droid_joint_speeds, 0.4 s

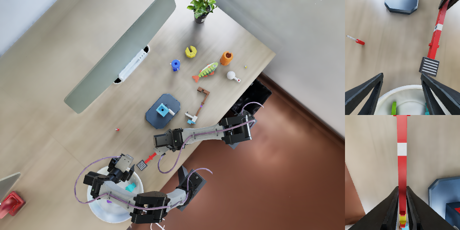R joints 50 109 71 -39 -6 -31, 235 90 55, 6 24 -97, 99 -14 3, 14. L joints 28 115 85 -71 29 113, 330 306 94, 8 -51 -86, -99 -15 0, 72. Camera 240 50 1176, 7 -7 -100, -75 -66 0

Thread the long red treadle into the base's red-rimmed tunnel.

[-0.19, 0.40, 0.63, -0.32, -0.07, -0.41, 1.00, 0.00, 0.00, 0.00, 0.00, 0.00, 0.00, 0.20]
